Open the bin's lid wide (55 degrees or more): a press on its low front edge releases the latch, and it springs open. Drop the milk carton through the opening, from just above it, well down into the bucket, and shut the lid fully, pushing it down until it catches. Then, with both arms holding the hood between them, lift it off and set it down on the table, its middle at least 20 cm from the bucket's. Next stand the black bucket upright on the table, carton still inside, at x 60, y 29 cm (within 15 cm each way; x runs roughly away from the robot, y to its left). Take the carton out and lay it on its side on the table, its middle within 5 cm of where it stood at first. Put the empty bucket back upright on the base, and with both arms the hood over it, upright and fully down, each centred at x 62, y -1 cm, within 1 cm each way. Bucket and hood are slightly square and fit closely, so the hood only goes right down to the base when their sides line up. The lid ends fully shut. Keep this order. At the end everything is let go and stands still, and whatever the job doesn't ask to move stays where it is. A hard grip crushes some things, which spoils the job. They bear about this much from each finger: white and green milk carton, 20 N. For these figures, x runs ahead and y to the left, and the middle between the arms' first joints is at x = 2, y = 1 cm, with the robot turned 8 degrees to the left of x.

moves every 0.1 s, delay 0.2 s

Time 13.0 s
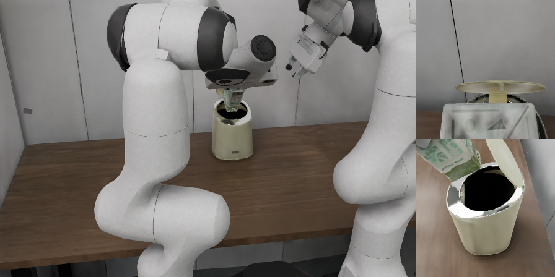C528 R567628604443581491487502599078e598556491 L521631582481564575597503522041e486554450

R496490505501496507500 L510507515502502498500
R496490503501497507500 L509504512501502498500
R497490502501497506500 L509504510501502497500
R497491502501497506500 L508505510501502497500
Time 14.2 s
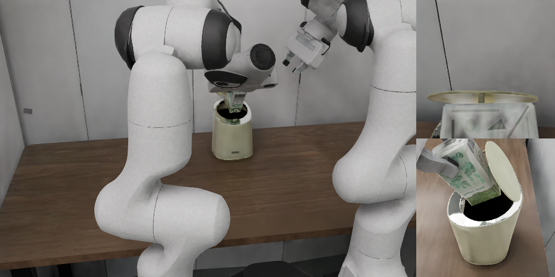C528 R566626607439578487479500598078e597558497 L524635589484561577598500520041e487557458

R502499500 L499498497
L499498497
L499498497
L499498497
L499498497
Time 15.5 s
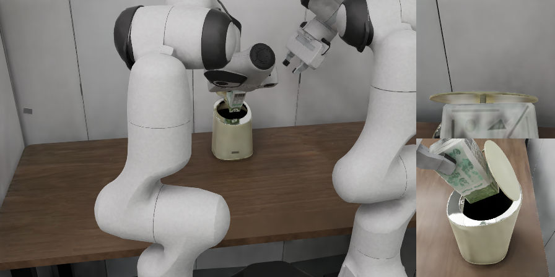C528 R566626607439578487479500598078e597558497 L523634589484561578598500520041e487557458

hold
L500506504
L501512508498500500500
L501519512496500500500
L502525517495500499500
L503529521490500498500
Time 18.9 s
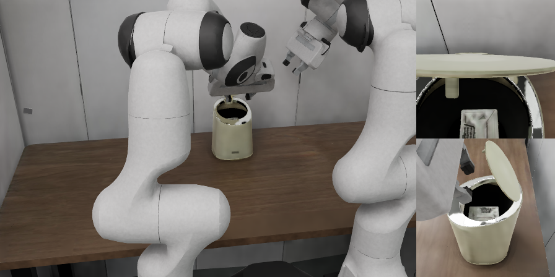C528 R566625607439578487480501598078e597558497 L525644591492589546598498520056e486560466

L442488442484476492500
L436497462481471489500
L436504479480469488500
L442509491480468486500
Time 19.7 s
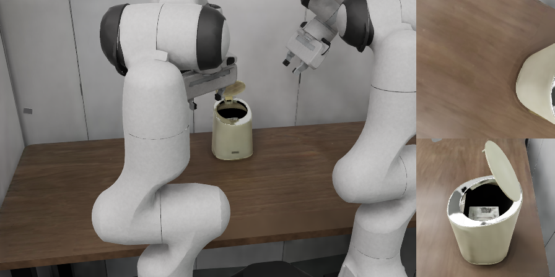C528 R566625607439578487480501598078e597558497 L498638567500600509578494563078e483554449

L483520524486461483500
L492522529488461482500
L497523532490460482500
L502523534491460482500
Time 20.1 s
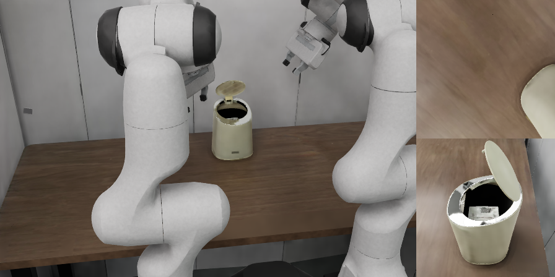C528 R566625607439578487480501598078e597558497 L492643572519598497551492586078e479557459

L504524536492459483500
L506526537493460484500
L507528537493461484500
L509532530494468488500
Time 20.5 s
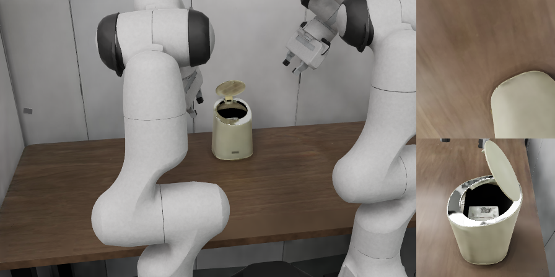C528 R566625607439578487480501598078e597558497 L494649582541591500515493599078e477561469

L510535524495475492500
L512536516496483496500
L515536511497489499500
L514532508497492501500
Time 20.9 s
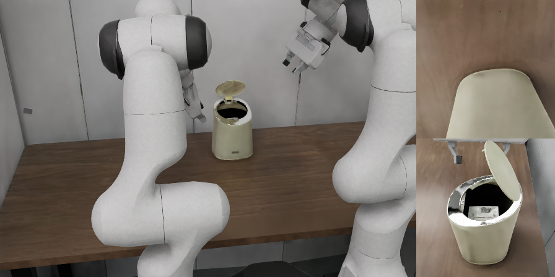C528 R566625607439578487480501598078e597558497 L497657589552585508489497599078e476566476

L512529506498494502500
L507519505498494502500
L502510504499494502500
L499504503499494503500
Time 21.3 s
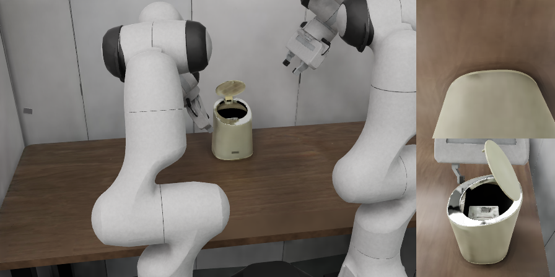C528 R566626607439578487480501598078e597558497 L503668591554584509484500599078e476570481

L497501503499495503500
L497500502499495503500
L497501501499495503500
L497502500499496503500
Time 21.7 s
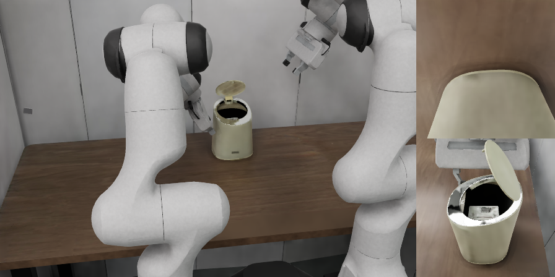C528 R566626607439578487480501598078e597558497 L504669592554583509484500599078e476571482

L498502499499497503500
L497502498
L497502497
L497501496
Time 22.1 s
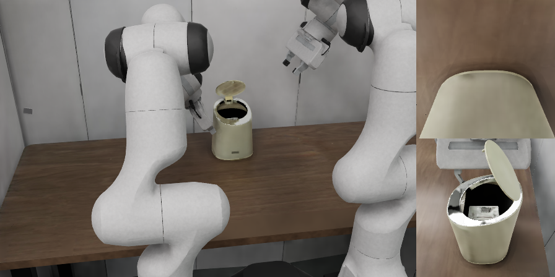C528 R566626607439578487480501598078e597558497 L504669593553584511479500598078e477571482

L498501496
L498500497
L499499497
L499498498
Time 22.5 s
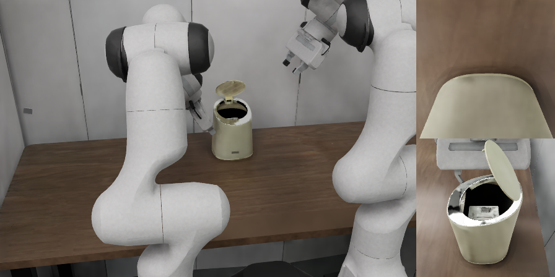C528 R566626607439578487480501598078e597558497 L503670593552585511479500598078e477571482

L500498498
L500498498
R489500497 L500498498
R477501495501500498500 L500498499
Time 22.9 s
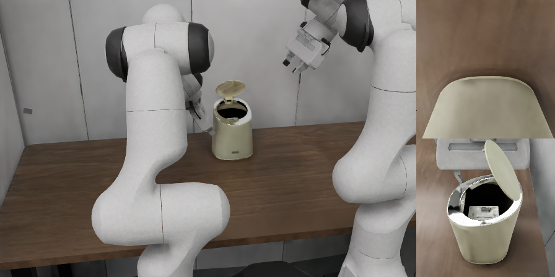C528 R566626607439578487480501598078e597558497 L503670593552585511479500598078e477570482

R457501491501499496500
R440501486501499494500
R429501483501499493500
R425501481501500493500
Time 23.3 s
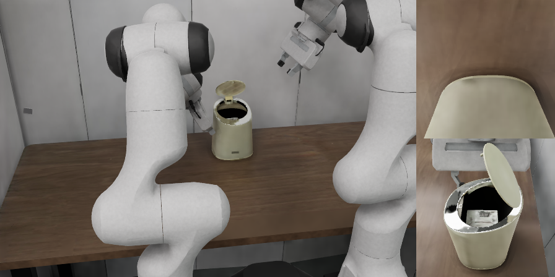C528 R560626606440579487479500598078e596558496 L503669592551585511479500598078e477570482

R428507481501500494500
R431512482500500495500
R442521481500501496500
R451528479
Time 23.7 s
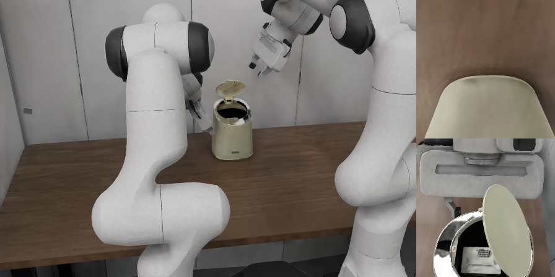C528 R536627601446584488477499597078e591557493 L503669592551585511479500598078e477570482

R474530473
R494529466
R508532463
R514532460
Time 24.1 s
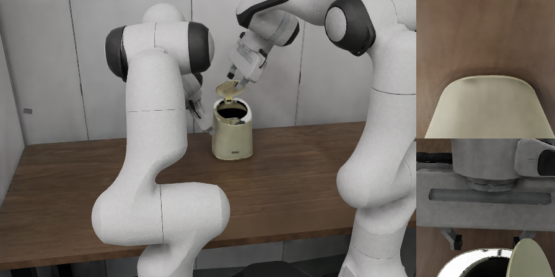C528 R521634594449585488476499597078e588557492 L503669592551585511479500598078e477570482

R512536464
R508540468499501503500
R503539478499501504500
R500536486499501504500
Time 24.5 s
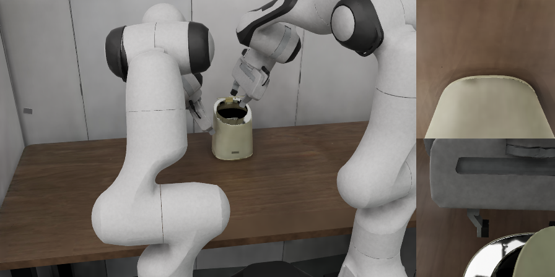C528 R524644584452587488477500597078e590555487 L503669592551585511479500598078e477570482

R498528493499501504500
R496523498499501504500
R495522501499501504500
R494523503498501504500
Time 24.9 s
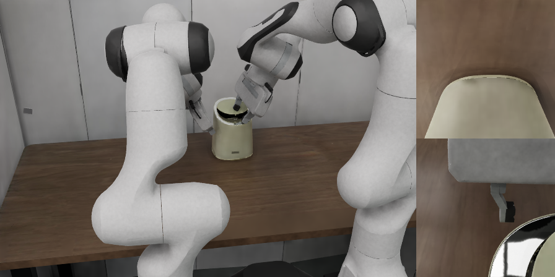C528 R526654579451587489477500597078e590555486 L503669592551585511479500598078e477570482

R494520503498501503500
R494516503498501503500
R494512503498501503500
R494509503498501503500
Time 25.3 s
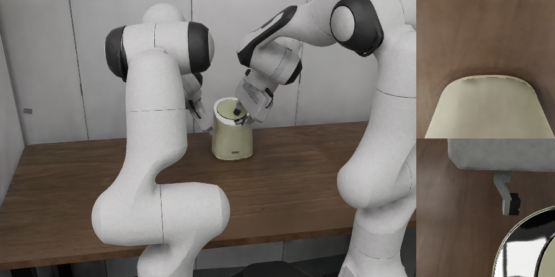C528 R526657579451586489477499597078e589555487 L503669592551585511479500598078e477570482

R494508503498501503500
R494508503498501503500
R495498500498501503500
R497488497
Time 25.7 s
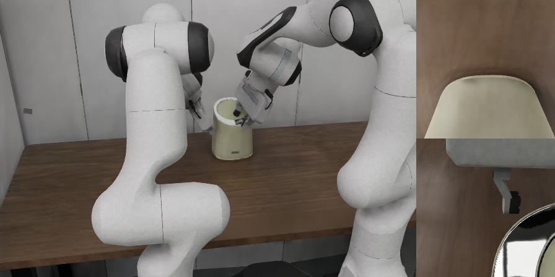C528 R526658579450586489478499597078e589556488 L503669592551585511479500598078e477570482

R501473494
R505458491
R523456502
R542458514
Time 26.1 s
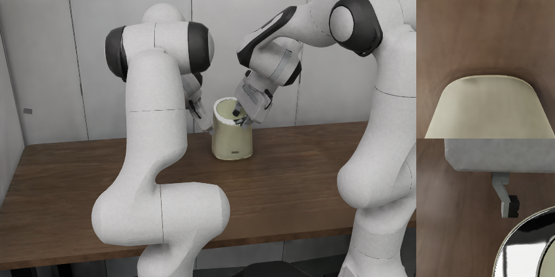C528 R525657579449585489478500598078e589555488 L503669592551585511479500598078e477570482

R557471531
R564484543
R550503553499498498500
R534518561499497497500
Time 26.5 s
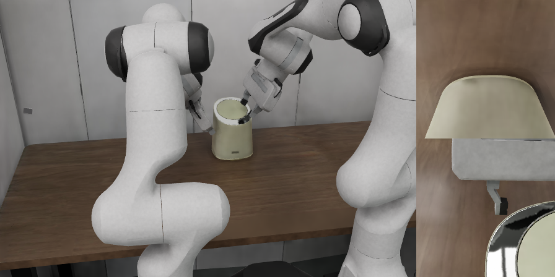C528 R534649582446584490480499598078e592555485 L503669592551585511479500598078e477570482

R514531555499496497500
R500540547498496497500
R491541530498497497500
R487537518
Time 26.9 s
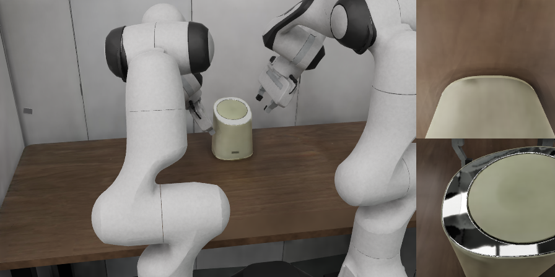C528 R544653596447584490479498598078e591558494 L503669592551585511479500598078e477570482

R486527510
R486518506
R491506506
R495497507
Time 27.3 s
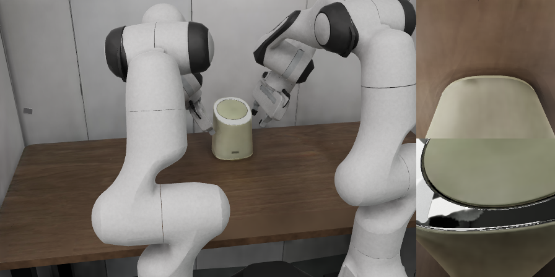C528 R542667600450585487477501597078e587563505 L503669592551585511479500598078e477570482

R498492507
R499490508
R499491507
R499491507
